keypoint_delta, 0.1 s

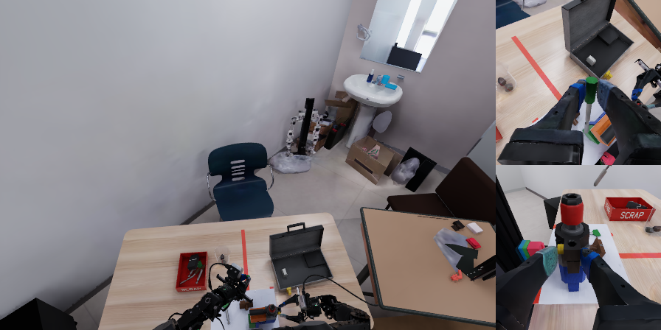R 122 1113 278, -99 14 -7, -7 0 100, 24. L -11 990 361, 59 52 62, 79 -19 -59, 12. Camera 1256, -1 71 70, 100 1 0

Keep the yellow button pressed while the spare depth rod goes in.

R500500500499500512501500488 L534495477525449501549443493
